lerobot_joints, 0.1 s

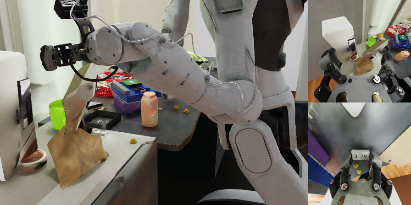R joints 30 -77 -81 -104 122 16 -1, 328 -238 28, -1 0 -100, -64 -77 1, 48. L joints 93 -73 -148 -118 12 -50 -76, 361 445 356, 89 -39 -25, -40 -92 -1, 120. Camera -169 1136 543, 36 -86 -35, -92 -39 -1
{"right_j1.pos": 29.6, "right_j2.pos": -77.2, "right_j3.pos": -81.5, "right_j4.pos": -103.5, "right_j5.pos": 121.5, "right_j6.pos": 15.8, "right_j7.pos": -1.0, "right_grip.pos": 40, "left_j1.pos": 92.5, "left_j2.pos": -73.5, "left_j3.pos": -147.7, "left_j4.pos": -117.9, "left_j5.pos": 12.5, "left_j6.pos": -50.1, "left_j7.pos": -75.7, "left_grip.pos": 100}

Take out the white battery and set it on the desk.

{"right_j1.pos": 28.2, "right_j2.pos": -77.3, "right_j3.pos": -81.4, "right_j4.pos": -102.5, "right_j5.pos": 121.3, "right_j6.pos": 15.3, "right_j7.pos": -1.2, "right_grip.pos": 31, "left_j1.pos": 92.5, "left_j2.pos": -73.5, "left_j3.pos": -147.7, "left_j4.pos": -117.9, "left_j5.pos": 12.5, "left_j6.pos": -50.1, "left_j7.pos": -75.7, "left_grip.pos": 100}
